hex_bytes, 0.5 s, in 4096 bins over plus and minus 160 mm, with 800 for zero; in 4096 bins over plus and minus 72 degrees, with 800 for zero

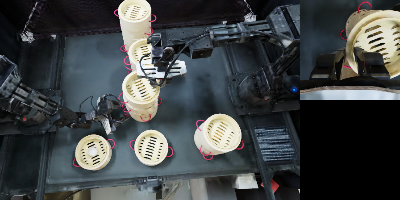R 18 581 287, -8 100 -1, -99 -8 -8, 12. L -115 752 244, 80 51 31, -37 0 93, 42. Camera 778, -2 93 37, 100 2 0

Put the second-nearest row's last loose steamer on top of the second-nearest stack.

80084882C8547FD801FFF800800800800800800FFF
